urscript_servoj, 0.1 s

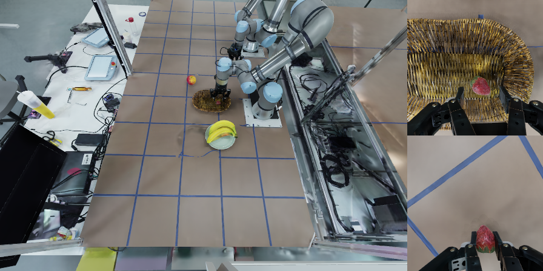R joints 121 -101 149 -139 -91 -25, 171 -116 43, 0 0 -100, 84 -55 1, 28. L joints -78 -78 -146 -46 90 101, 315 303 60, 0 0 -100, -100 -1 0, 58. Camera 454 1131 1030, -3 -48 -88, -100 -1 4
servoj([2.1124, -1.7640, 2.6087, -2.4326, -1.5863, -0.4394]) # right
rq_move(174) # right
servoj([-1.3680, -1.3691, -2.5420, -0.7997, 1.5667, 1.7684]) # left
rq_move(86) # left

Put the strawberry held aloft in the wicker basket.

servoj([2.1100, -1.7702, 2.6064, -2.4263, -1.5856, -0.4393]) # right
rq_move(255) # right
servoj([-1.3689, -1.3647, -2.5387, -0.8047, 1.5668, 1.7670]) # left
